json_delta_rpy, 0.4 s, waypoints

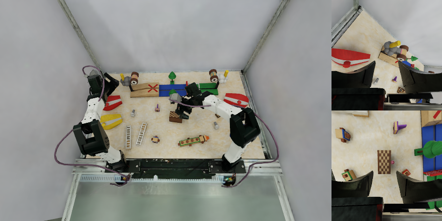R 316 -47 108, 12 63 -77, 99 -17 1, 72. L 463 375 208, 88 2 -47, 33 -74 58, 72. Camera -156 12 972, 49 4 -87, 1 -100 -4

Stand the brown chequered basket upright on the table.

{"right": {"position": {"x": -2.2, "y": 3.8, "z": 0.4}, "rotation": {"roll": 0.3, "pitch": 0.7, "yaw": 0.8}}, "left": {"position": {"x": 4.0, "y": -21.9, "z": 7.9}, "rotation": {"roll": -2.1, "pitch": -2.0, "yaw": -4.9}}}
